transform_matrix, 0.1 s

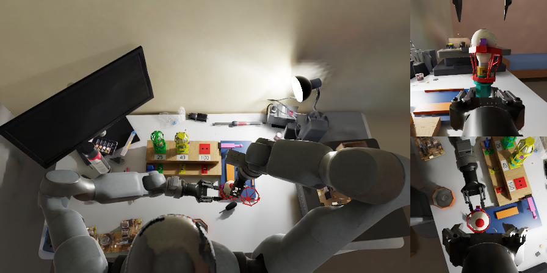R 317 -174 244, 7 17 -98, 95 -30 2, 92. L 314 -155 94, -9 -97 -21, -100 10 -1, 34. Camera -20 -39 1305, 44 -3 -90, -2 -100 2
right matrix: 0.289 0.955 0.070 0.317 0.939 -0.297 0.172 -0.174 0.185 0.016 -0.983 0.244; gripper: 0.092
left matrix: -0.029 -0.995 -0.091 0.314 -0.213 0.096 -0.972 -0.155 0.977 -0.009 -0.215 0.094; gripper: 0.034

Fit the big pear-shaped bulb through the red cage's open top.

right matrix: 0.290 0.951 0.107 0.303 0.926 -0.307 0.222 -0.178 0.244 0.035 -0.969 0.215; gripper: 0.094
left matrix: -0.030 -0.995 -0.092 0.314 -0.214 0.096 -0.972 -0.155 0.976 -0.009 -0.215 0.094; gripper: 0.000
